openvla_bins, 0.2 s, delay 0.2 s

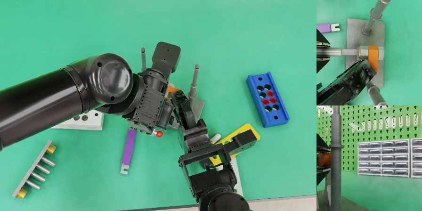R 46 -14 836, -32 -84 44, 0 47 88, 24. L -6 35 807, 8 22 97, 94 30 -15, 15. Camera 831, 0 -47 -88

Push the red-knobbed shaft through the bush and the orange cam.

128 128 128 128 128 128 0 128 128 128 127 127 128 0
